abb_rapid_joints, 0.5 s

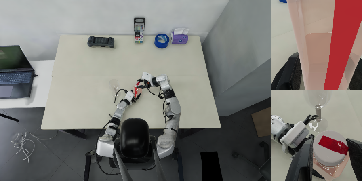R joints -84 -35 56 52 45 12 72, 389 -17 163, 7 85 -52, 100 -9 -1, 38. L joints -33 3 -13 33 -5 -6 -21, 391 -18 40, 75 -65 -15, -66 -76 0, 43. Camera -48 10 1067, 40 -1 -92, 1 -100 2
T_ROB_R: MoveAbsJ [-83.8,-35.0,55.9,52.4,44.8,12.1,71.5], vmax, fine, tool0;
T_ROB_R: g_MoveTo 37.6;
T_ROB_L: MoveAbsJ [-33.0,2.9,-13.2,33.3,-5.0,-5.7,-20.6], vmax, fine, tool0;
T_ROB_L: g_MoveTo 42.6;

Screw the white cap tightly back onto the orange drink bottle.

T_ROB_R: MoveAbsJ [-73.5,-46.8,48.7,15.6,57.0,35.8,34.7], vmax, fine, tool0;
T_ROB_R: g_MoveTo 0.0;
T_ROB_L: MoveAbsJ [-31.7,1.9,-13.3,31.3,-4.3,-4.6,-17.3], vmax, fine, tool0;
T_ROB_L: g_MoveTo 0.0;
